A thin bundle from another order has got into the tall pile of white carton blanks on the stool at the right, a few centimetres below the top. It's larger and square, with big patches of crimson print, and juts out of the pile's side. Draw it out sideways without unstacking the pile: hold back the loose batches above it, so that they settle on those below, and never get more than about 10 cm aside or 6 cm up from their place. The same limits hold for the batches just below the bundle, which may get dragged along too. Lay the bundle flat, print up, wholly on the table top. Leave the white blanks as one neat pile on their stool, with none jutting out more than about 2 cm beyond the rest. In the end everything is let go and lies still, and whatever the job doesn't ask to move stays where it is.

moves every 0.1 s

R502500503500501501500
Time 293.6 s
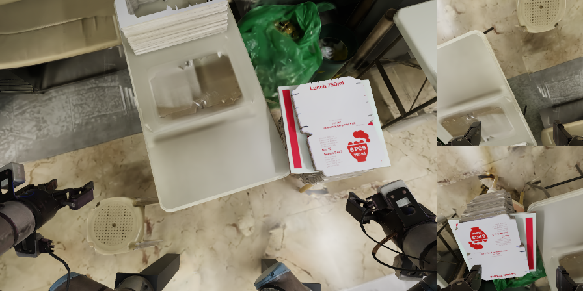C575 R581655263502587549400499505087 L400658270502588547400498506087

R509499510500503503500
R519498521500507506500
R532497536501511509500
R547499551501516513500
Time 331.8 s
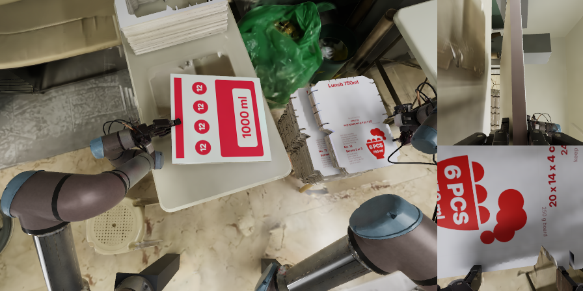C575 R663742333500600510493490599088 L451725336593511535510401504020

R491490498 L479506498500500502490
R492489498 L480510498500500504490
R493489498 L481513498500500505490
R499489501 L484514499500500506490
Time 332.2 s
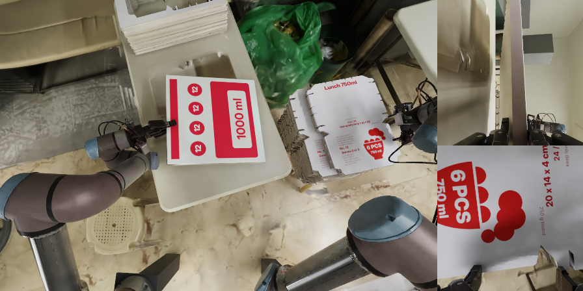C575 R661740332500600509493491599087 L447728335593513535513401504020

R505488503499499501500 L486516499500500507490
R507489504 L490514499500500506490
R512493507499499500500 L492515499500500506490
R514500509 L493516500500500507490
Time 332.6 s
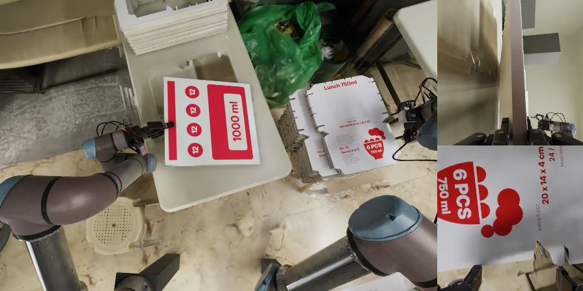C575 R663737333499600509493491599087 L444731335592518535518402504020

R513501507 L495513500500500506490
R510507509498499500500 L496516500499500506490
R508511510 L497517500499500507490
R505511508497500500500 L497515500499500506490
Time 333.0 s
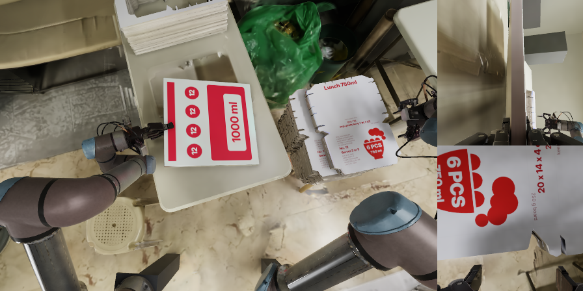C575 R666738336499600508492492599087 L443735335591523535523403505018

R502514510 L498515500500500506490
R500516511497500500500 L498516500500500507490
R499516510 L499515500500500506490
R498518511497500500500 L499516500499500507490
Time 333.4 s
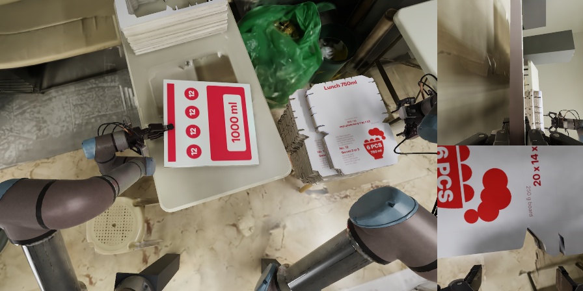C575 R666742338499600505492495600087 L442738335589528535528404505017

R498519511 L500517500499500507490
R498517510 L500517500499500506490
R497518510497500500500 L500518500499500507490
R497519510 L500519499499500507480
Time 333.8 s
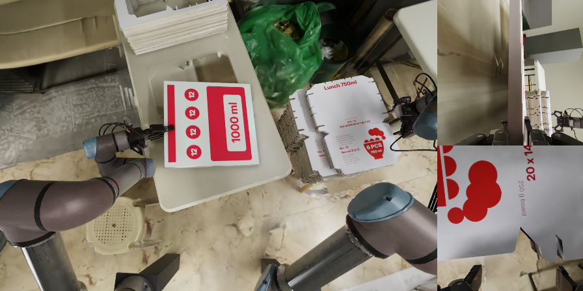C575 R666746340499600504493496600087 L442741335588532535533406505021

R497517509 L501518499499500506480
R496518510497499500500 L501519499499500507479
R495518510 L501521499499500508478
R493515507 L501523500499500509477
